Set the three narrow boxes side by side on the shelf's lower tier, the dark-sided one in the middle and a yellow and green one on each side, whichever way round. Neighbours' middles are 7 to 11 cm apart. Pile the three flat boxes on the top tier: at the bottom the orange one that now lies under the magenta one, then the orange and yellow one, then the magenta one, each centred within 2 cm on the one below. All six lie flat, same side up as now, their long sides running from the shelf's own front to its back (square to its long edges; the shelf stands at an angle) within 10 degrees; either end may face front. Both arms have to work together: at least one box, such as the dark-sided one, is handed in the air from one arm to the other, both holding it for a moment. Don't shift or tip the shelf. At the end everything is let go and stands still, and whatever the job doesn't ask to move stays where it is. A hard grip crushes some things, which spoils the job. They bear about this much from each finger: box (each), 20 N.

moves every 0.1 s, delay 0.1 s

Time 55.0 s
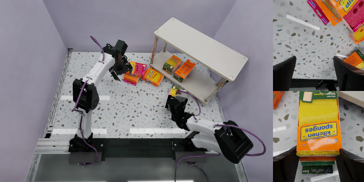C562 R569726352515545588598501483065 L484700383514596525585476546077

R501471494496511500500 L509503537517516503500
R504467494496515500500 L509504537517516504500
R509462492496517500500 L510503537517516504500
R513459489497519499500 L510502538518516504500
R520459487498519497500 L510499537518515504500
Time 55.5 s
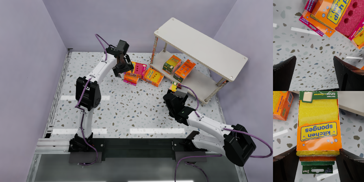C562 R566712352525546585595504470065 L485705392515593534592475529077

R525458488498520495500 L510498536518515504500
R527467489498517494500 L509496532516512503500
R533474498497519494500 L510496532516512503500
R540480507497521495500 L510496533516512503500
R538484511497519495500 L509495530515510503500
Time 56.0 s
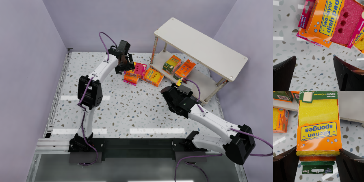C562 R571700352541546579588504452065 L487708399517589542596476513077

R537492518498516497500 L510495531515510503500
R533500522498511498500 L510494530515510504500
R530504527498508499500 L510494530515510503500
R528508533499504500500 L510495531516511504500
R522510536 L509495532516511504500
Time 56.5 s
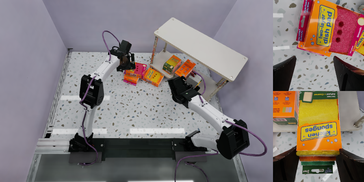C562 R585700360557546568576500435065 L488710405518586548598479501077

R517509533500497501500 L509494530515510504500
R520511532500496500500 L509495530515509504500
R521513531500495500500 L509493530515509504500
R522512531500494500500 L509491530516509504500
R516508524500495500500 L509489526514507502500
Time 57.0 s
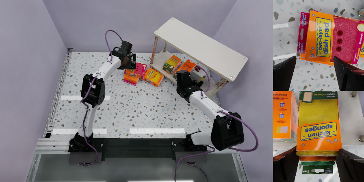C562 R595705371559546567575500434065 L489713410519583553598484490077

R511505522501494500500 L509488524513506502500
R509503519501494500500 L508489523512506502500
R510503518501495501500 L508490522512505502500
R512505516500496501500 L508491521511505502500
R509504514500496501500 L508489520511504501500
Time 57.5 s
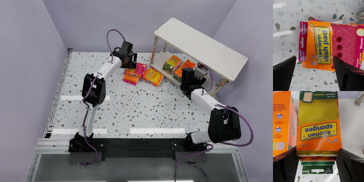C562 R600707378558545568576500435065 L489713414520580557598488484077

R506502513500496501500 L508489518510504501500
R505500512501496501500 L507489518510503501500
R506499512501497501500 L507490517509503501500
R506498512501497501500 L507490517509503501500
R505497512501497501500 L507491517509503500500
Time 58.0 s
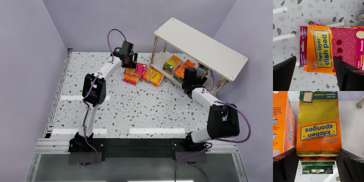C562 R603710380557546568577499436065 L490714415520579559598490481077

R503495511502497501500 L507489516509502500500
R501493510503497501500 L507487516509502499500
R500491509503497501500 L507488514508502499500
R500492508502497501500 L506489513507501500500
R500493507502498501500 L506489512507501500500
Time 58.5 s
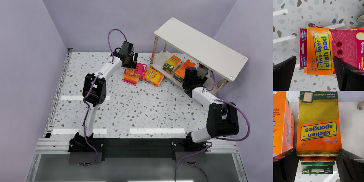C562 R603710381557546568577499437064 L490713416520577560597490479077

R500493507502498501500 L506490511506501500500
R500493507 L505492509505501499500
R500493506 L502495506503500499500
R500495504 L500498503
R500498502
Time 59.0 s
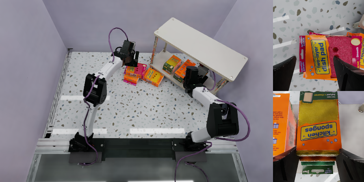C562 R603709383555546570578500438064 L492711419521573564597491478077

hold
hold
L498501499
L499501499
L499501499
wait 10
R500503499 L501503498499501500500
R499506499 L504504497
R499507499 L504505496
R499510499 L505508496500502500500
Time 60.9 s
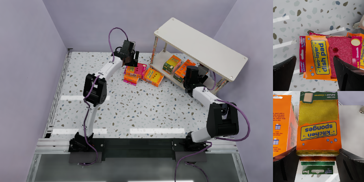C562 R603709383555545570579501438064 L492711419521574564597491478077

R499513497 L505510496
R499513496 L506511495
R499516494 L506512496
R499518492 L505512498
R499518492 L505511499
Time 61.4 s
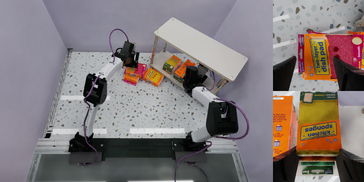C562 R603710384555544571579502438064 L492713418521574563597492477077

R499516492 L504512499
R499512493 L504512499
R500511493 L504512499
R500511492 L503513499
R500511492 L504514499
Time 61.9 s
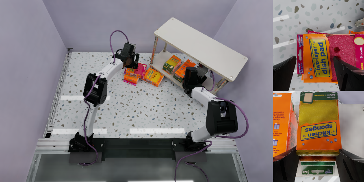C562 R603712384555544571579502438064 L493715419522574564597491477077

R500510493 L503515498
R501505496 L503515498
R500501498 L503516498
L503515498
L503515497
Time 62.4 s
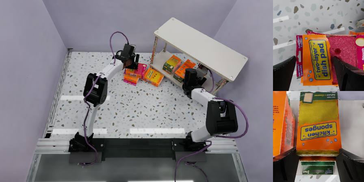C562 R603714382555546570578500438064 L493717419522573565597491477077

L502515496
L502515495
L501515495
L501515494
R500500500 L500500500500500500500
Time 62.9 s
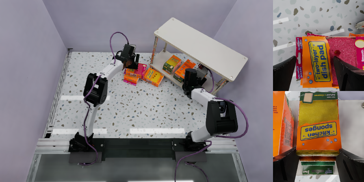C562 R604714382556545570578500437064 L493717420523571566597491477077

L500500500500500500500
hold
hold
R500500500500500500522 L499501499499500500495
R500500500500500500522 L499501499499500500495
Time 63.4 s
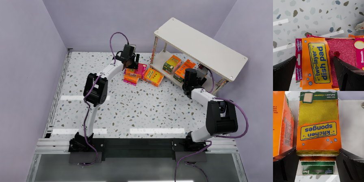C562 R604714382556545570578500437068 L494717420523571567597490477076

R500500500500500500518 L499501499499500501491
L498502499499500501491
R496499495 L498502499499500501491
R493498491 L497502499499500501491
R489497486 L498502498499500501491
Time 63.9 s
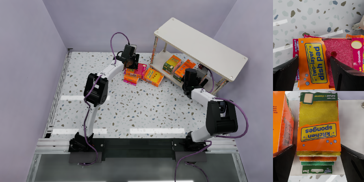C562 R603715381556546569578500437085 L495717420524571567597490476062

R488494483 L498502498499500501491
R488490482 L498502498499500501491
R489490480 L498502498499500501491
R488491479 L499489498499500501491
R487493477 L500477498499500501492
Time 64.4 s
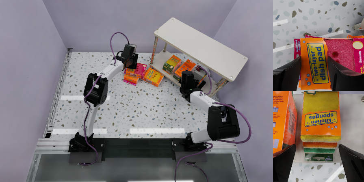C562 R597712376554545571579501439085 L494717420523571567597490477051

R481489473 L497469491499502501494
R476486469499501501500 L495464486501503500495
R482488473 L496467488503503499495
R481492481503501506500 L495464481504504498506
R480496489507501510500 L494464476505506497500
